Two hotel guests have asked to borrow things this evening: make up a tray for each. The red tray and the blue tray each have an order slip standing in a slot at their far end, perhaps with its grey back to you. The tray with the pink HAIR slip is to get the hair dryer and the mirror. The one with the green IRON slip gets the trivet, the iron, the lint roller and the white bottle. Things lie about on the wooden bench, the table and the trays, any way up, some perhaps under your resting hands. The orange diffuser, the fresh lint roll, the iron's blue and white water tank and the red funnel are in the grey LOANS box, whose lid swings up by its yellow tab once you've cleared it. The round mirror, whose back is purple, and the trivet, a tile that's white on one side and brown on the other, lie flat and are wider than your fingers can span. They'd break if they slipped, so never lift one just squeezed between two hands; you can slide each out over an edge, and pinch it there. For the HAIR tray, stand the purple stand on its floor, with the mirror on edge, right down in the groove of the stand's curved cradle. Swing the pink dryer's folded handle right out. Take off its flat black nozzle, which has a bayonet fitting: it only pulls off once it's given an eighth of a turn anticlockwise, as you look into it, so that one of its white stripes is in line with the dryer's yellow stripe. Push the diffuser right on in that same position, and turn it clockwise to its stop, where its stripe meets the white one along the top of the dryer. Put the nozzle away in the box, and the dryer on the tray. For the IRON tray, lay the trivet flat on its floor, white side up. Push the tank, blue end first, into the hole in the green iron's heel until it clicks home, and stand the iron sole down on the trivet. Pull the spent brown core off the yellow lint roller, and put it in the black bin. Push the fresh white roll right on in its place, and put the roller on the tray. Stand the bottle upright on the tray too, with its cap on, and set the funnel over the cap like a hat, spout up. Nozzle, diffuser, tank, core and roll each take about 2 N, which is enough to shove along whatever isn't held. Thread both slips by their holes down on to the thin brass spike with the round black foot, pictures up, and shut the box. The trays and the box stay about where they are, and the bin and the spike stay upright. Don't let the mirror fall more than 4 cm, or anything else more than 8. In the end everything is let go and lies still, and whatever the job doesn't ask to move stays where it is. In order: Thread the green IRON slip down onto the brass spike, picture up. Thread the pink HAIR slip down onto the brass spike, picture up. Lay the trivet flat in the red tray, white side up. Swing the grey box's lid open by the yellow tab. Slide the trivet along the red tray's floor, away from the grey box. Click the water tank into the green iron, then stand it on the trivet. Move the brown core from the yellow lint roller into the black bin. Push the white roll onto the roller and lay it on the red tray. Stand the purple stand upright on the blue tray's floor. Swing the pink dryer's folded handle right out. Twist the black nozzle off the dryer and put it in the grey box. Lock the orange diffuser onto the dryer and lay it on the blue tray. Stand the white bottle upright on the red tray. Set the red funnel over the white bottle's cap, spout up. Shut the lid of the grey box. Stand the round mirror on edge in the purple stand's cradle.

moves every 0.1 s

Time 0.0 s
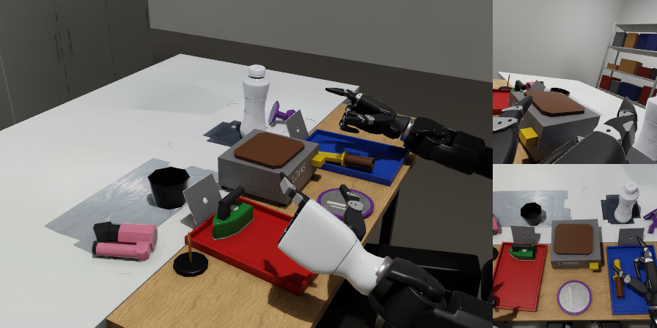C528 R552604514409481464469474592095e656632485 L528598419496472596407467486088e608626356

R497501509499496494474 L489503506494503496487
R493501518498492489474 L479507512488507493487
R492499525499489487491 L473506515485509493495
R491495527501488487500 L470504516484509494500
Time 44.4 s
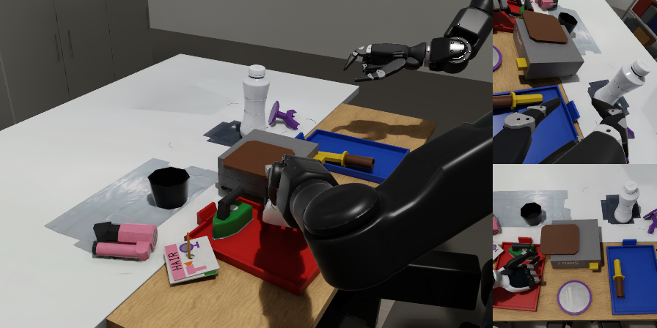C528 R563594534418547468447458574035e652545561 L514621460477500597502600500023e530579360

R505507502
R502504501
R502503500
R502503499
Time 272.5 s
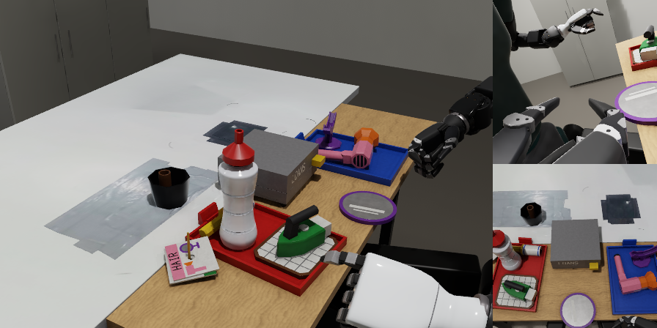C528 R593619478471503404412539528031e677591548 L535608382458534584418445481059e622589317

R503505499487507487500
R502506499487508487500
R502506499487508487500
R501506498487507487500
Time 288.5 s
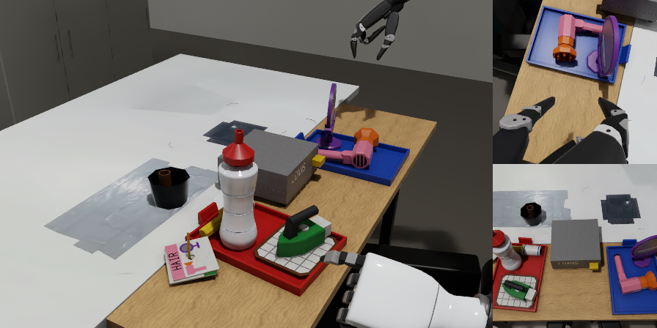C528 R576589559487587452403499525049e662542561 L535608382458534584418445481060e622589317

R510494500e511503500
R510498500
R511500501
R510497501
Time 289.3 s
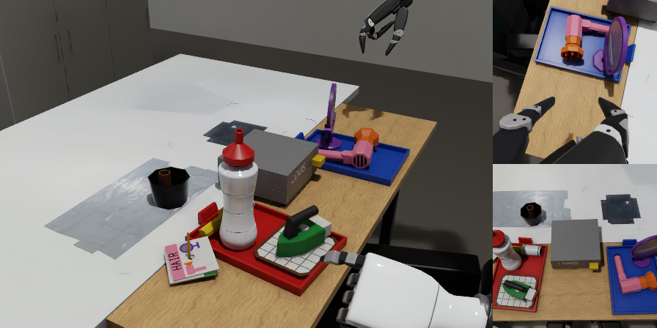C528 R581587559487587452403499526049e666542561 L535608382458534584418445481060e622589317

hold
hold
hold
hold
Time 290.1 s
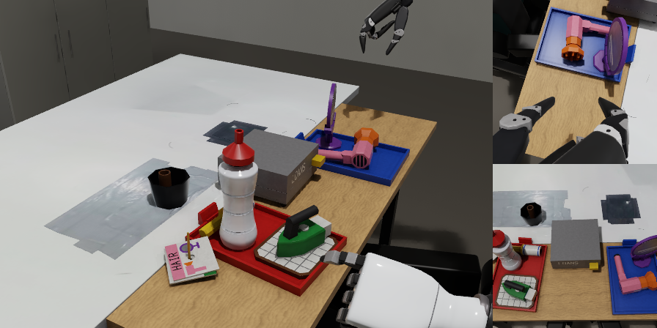C528 R581587559487587452403499526049e666542561 L535608382458534584418445481060e622589317

hold
hold
hold
hold
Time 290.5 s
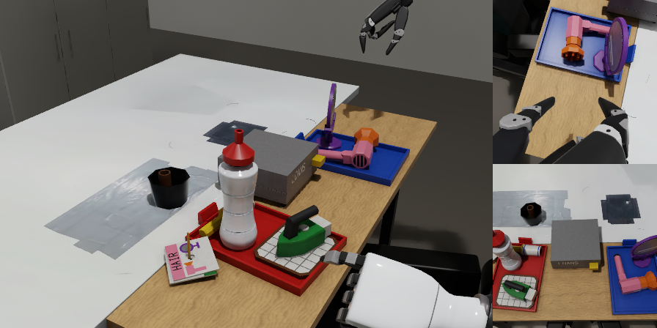C528 R581587559487587452403499526049e666542561 L535608382458534584418445481060e622589317

done
